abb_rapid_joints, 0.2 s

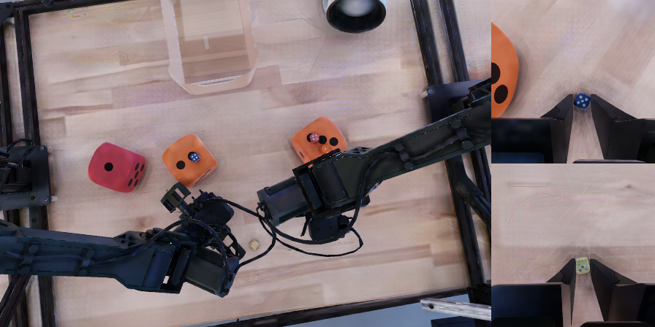R joints 17 115 70 -41 -14 -73, -140 -121 18, -26 0 -97, 0 100 0, 15. L joints -26 119 71 -28 -25 -59, -126 63 16, 29 -40 -87, -82 -58 -1, 16. Camera -97 -2 703, 9 0 -100, -14 -99 -1
T_ROB_R: MoveAbsJ [16.7,115.2,70.1,-40.6,-14.5,-72.8], vmax, fine, tool0;
T_ROB_R: g_MoveTo 15.0;
T_ROB_L: MoveAbsJ [-25.9,118.8,70.5,-27.5,-25.2,-59.0], vmax, fine, tool0;
T_ROB_L: g_MoveTo 16.3;

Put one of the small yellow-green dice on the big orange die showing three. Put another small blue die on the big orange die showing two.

T_ROB_R: MoveAbsJ [16.7,114.1,70.9,-42.4,-14.5,-72.6], vmax, fine, tool0;
T_ROB_R: g_MoveTo 0.0;
T_ROB_L: MoveAbsJ [-25.8,117.7,71.1,-29.2,-25.2,-59.0], vmax, fine, tool0;
T_ROB_L: g_MoveTo 0.0;
